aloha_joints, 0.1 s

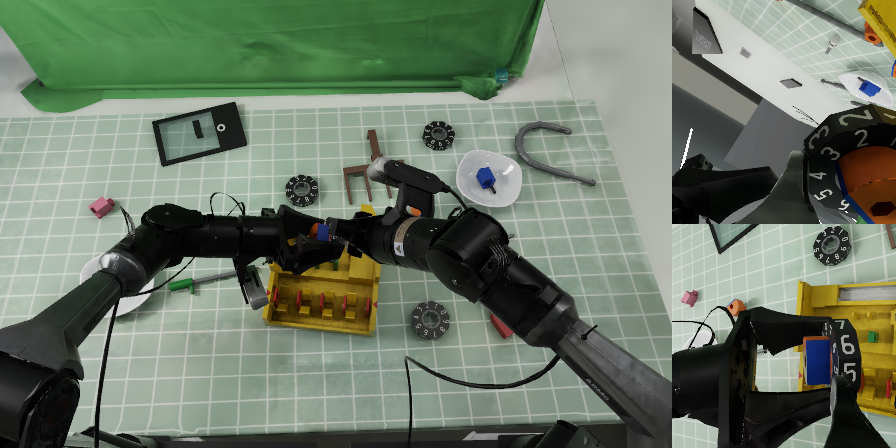R joints 42 80 -74 1 50 52, 275 -31 258, 43 44 -79, -1 -87 -49, 31. L joints -17 92 -54 -85 58 -96, 292 15 203, 13 -92 -38, 79 33 -52, 64. Camera -1 -1 860, 44 0 -90, 0 -100 0
[-0.292, 1.601, -0.935, -1.484, 1.014, -1.667, 0.64, 0.737, 1.403, -1.296, 0.021, 0.867, 0.910, 0.31]

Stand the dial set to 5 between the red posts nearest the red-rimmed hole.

[-0.292, 1.606, -0.949, -1.484, 1.028, -1.668, 0.23, 0.737, 1.403, -1.296, 0.021, 0.867, 0.910, 0.30]
